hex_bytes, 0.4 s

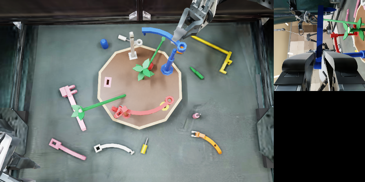R 88 481 239, -72 5 -69, 7 100 0, 9. L -243 506 -80, 46 87 -19, 36 1 93, 24. Camera 718, -1 98 22, 100 1 0

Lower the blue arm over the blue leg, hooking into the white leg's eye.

84D89280183A7F67FDFFF8008008008008008009D7
